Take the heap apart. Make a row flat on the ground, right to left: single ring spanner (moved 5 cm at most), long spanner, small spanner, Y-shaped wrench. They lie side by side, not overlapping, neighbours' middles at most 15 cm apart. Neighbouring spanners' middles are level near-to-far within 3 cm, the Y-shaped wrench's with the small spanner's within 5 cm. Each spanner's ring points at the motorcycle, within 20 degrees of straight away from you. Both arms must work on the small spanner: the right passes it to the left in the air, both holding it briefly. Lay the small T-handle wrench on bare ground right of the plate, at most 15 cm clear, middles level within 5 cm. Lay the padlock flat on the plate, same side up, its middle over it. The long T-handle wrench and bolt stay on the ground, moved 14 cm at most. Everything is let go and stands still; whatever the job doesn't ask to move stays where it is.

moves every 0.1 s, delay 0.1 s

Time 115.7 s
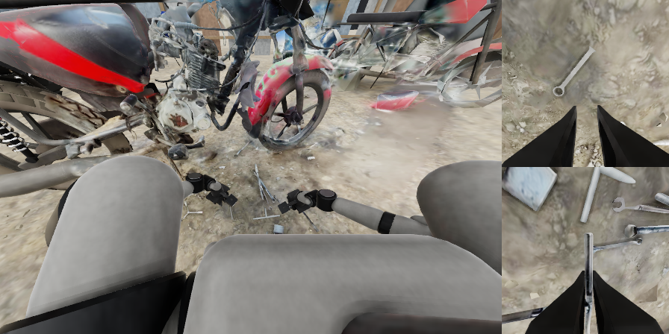C546 R556668338485597519457477587009e610575264 L467664342506600496440500420024e429574271

R517505485 L543497512506511502500
R514505485500499499492 L536497514506510503500
R514505486499500498492 L536497513506510504500
R509503490 L525499508504506502500
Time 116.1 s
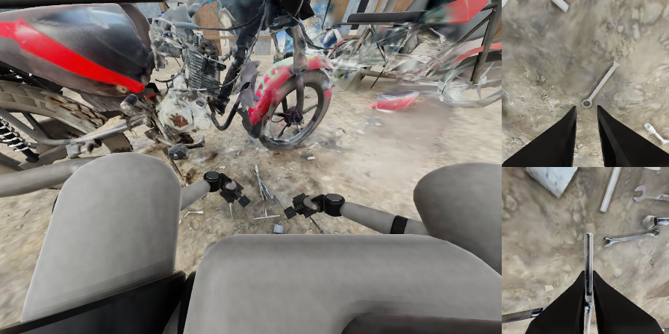C545 R559669336488598518456478587009e610573265 L479664349502600502429503429024e431577278

R508503492 L526500508503506502500
R509505491501500500492 L528502511505508504500
R512507489500499499492 L535502512505510504500
R507506491 L530500508504508501500
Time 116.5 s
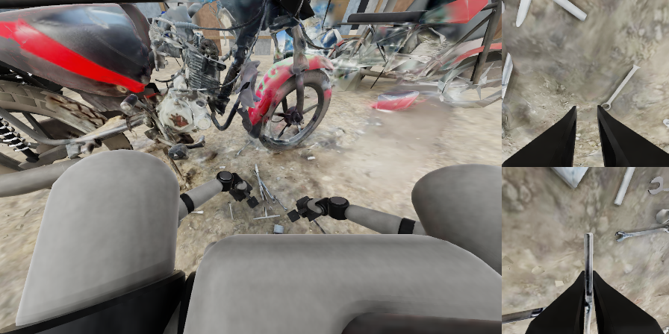C545 R564671332490598517456480588009e612571263 L492665352498600508421503439024e439580282

R505507494 L527500510504508502500
R504510494 L529503511505509504500
R506513492 L536506510505510504500
R505510494 L532501506503508500500
